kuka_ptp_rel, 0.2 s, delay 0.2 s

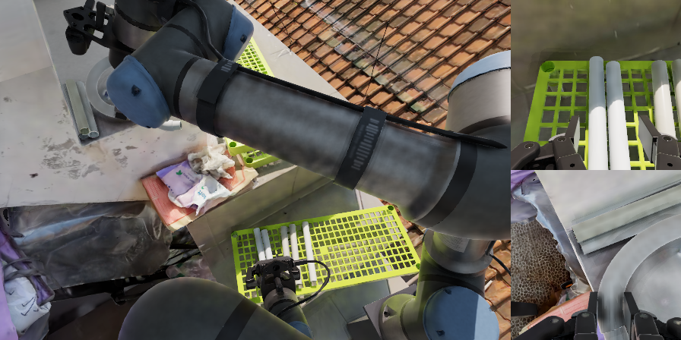R joints -45 -112 -65 -67 105 -28, 577 176 506, 12 48 -87, 97 -25 -1, 24. L joints -140 -122 -149 38 118 -31, 276 -36 122, 71 -11 -70, -17 -98 -1, 54. Camera 98 57 911, 51 -18 -84, -35 -94 -1

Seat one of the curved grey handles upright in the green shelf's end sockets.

R: PTP_REL {A1 0.00, A2 -0.03, A3 0.06, A4 -0.01, A5 0.00, A6 0.00}
R: GRIP(0.4)
L: GRIP(54.3)
